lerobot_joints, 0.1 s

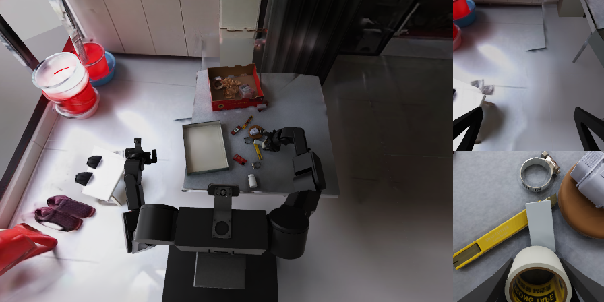R joints -49 25 33 -43 -20 72 39, 541 -212 14, 13 48 -87, 97 -26 0, 48. L joints 2 -23 20 102 26 -13 -59, 432 408 100, 78 3 -62, 2 -100 -3, 99. Camera -160 -11 1255, 47 1 -88, 4 -100 1
{"right_j1.pos": -48.7, "right_j2.pos": 25.0, "right_j3.pos": 33.1, "right_j4.pos": -43.2, "right_j5.pos": -19.9, "right_j6.pos": 72.3, "right_j7.pos": 39.0, "right_grip.pos": 48, "left_j1.pos": 1.6, "left_j2.pos": -23.0, "left_j3.pos": 20.1, "left_j4.pos": 101.6, "left_j5.pos": 25.6, "left_j6.pos": -12.9, "left_j7.pos": -58.7, "left_grip.pos": 99}

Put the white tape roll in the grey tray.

{"right_j1.pos": -48.6, "right_j2.pos": 25.0, "right_j3.pos": 33.0, "right_j4.pos": -43.5, "right_j5.pos": -20.2, "right_j6.pos": 72.3, "right_j7.pos": 38.7, "right_grip.pos": 4, "left_j1.pos": 1.6, "left_j2.pos": -23.0, "left_j3.pos": 20.1, "left_j4.pos": 101.6, "left_j5.pos": 25.6, "left_j6.pos": -12.9, "left_j7.pos": -58.7, "left_grip.pos": 99}
